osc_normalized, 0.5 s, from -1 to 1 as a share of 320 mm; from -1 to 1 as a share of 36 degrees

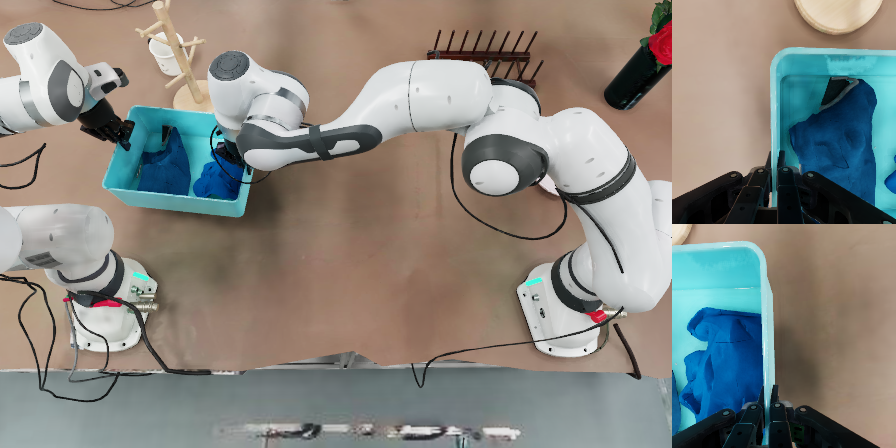R 262 218 129, -1 8 -100, -11 -99 -7, 5. L 326 526 126, -2 -10 -99, -10 -99 10, 5. Camera -282 10 1094, 39 0 -92, 1 -100 1

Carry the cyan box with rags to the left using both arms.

[-0.001, 0.003, -0.071, 0.003, 0.004, -0.001, 0.99, 0.001, 0.002, -0.071, 0.004, -0.005, -0.002, 1.00]
